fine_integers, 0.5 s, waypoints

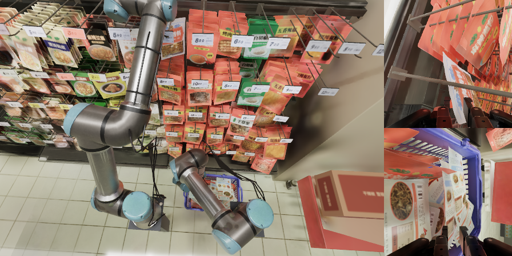R 257 -99 316, -14 -83 -53, -7 -53 85, 20. L 722 208 1494, 51 -26 -82, -86 -21 -47, 23. Camera -129 43 1941, 53 1 -85, 5 -100 2
25722,-9878,31584,21300,-1631,-1117,2013,72219,20813,149439,-21650,18787,-8815,2255

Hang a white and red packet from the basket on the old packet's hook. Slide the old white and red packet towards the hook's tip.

24911,-13523,28505,20949,-1554,-1012,2026,73393,20978,146180,-21812,18850,-8785,2176
